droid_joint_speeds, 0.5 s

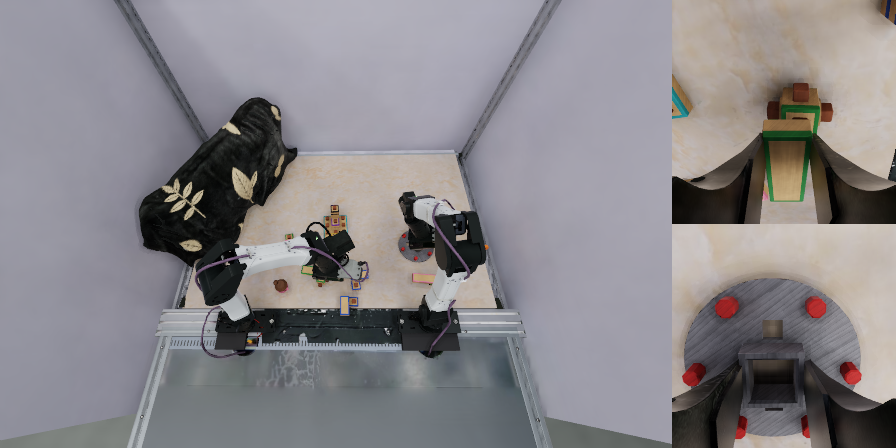R joints 8 105 62 -57 29 111, 284 -317 24, -9 -49 -87, -98 18 0, 44. L joints -62 97 65 -49 3 38, 156 42 68, 2 -19 -98, -99 16 -5, 31. Camera -150 -21 979, 48 2 -88, 1 -100 -2

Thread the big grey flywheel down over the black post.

[0.00, 0.00, 0.00, 0.00, 0.00, 0.00, 1.00, 0.00, -0.01, 0.00, 0.00, -0.01, 0.00, 1.00]
